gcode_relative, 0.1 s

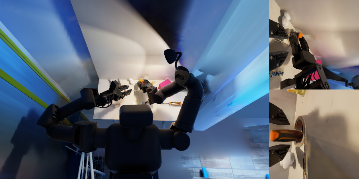R 538 -54 37, 74 30 -60, -37 93 0, 45. L 398 44 166, 58 -64 -50, -74 -67 0, 29. Camera -144 -11 1173, 47 1 -88, 2 -100 0

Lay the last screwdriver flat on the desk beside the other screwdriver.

T1 G91 G1 X-0.6 Y-0.2 Z-0.7 A-0.1 B0.1 C0.1 S18.6
